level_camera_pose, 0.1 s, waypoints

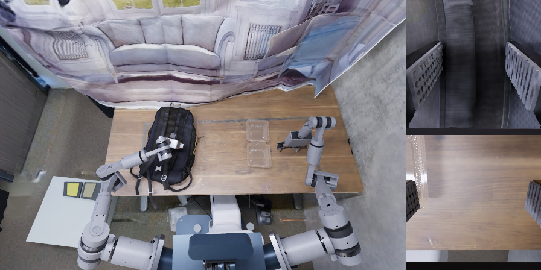R 443 1183 457, 0 100 0, 100 0 1, 81. L -178 1243 521, 5 94 34, 97 3 -24, 51. Camera 1322, -1 91 42, 100 1 0
R611796364500600500600500501081 L456811380505594534597503476051

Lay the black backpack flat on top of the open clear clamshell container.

R611795365500600500600500501081 L457801379506594534597503475011
